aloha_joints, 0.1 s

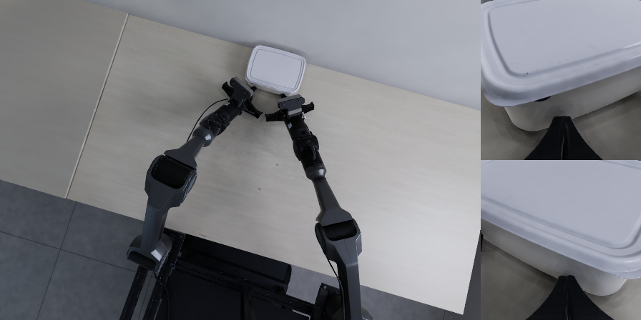R joints 32 160 -131 6 6 -6, 598 75 21, 72 46 -51, 54 -84 1, 0. L joints -7 142 -84 34 -28 -24, 593 181 18, 82 -34 -46, -38 -92 1, 0. Camera 281 122 880, 8 3 -100, 32 -95 0
[-0.114, 2.472, -1.474, 0.590, -0.486, -0.415, 0.00, 0.555, 2.801, -2.285, 0.107, 0.108, -0.112, 0.00]

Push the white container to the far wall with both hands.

[-0.107, 2.465, -1.476, 0.603, -0.472, -0.425, 0.00, 0.546, 2.797, -2.285, 0.091, 0.101, -0.098, 0.00]
